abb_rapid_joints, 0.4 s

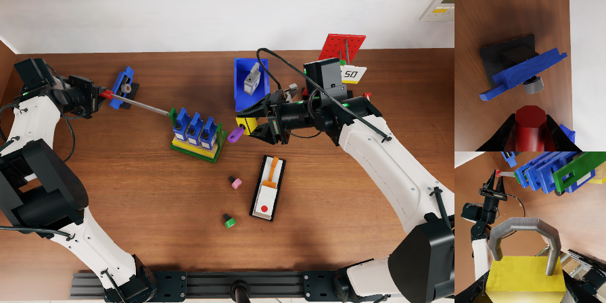R joints 15 96 76 -32 -57 72, 349 -4 237, 10 90 -43, -53 -32 -78, 44. L joints 26 123 96 -29 31 -53, 513 404 119, 66 -26 -71, 66 -25 71, 21. Camera 56 36 790, 37 1 -93, -1 -100 -1
T_ROB_R: MoveAbsJ [14.9,96.2,75.6,-32.1,-57.1,71.9], vmax, fine, tool0;
T_ROB_R: g_MoveTo 43.8;
T_ROB_L: MoveAbsJ [26.4,123.1,95.6,-29.0,31.0,-52.5], vmax, fine, tool0;
T_ROB_L: g_MoveTo 20.9;

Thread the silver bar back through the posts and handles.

T_ROB_R: g_MoveTo 30.4;
T_ROB_L: MoveAbsJ [26.2,122.9,95.5,-29.0,31.0,-52.3], vmax, fine, tool0;
T_ROB_L: g_MoveTo 7.7;
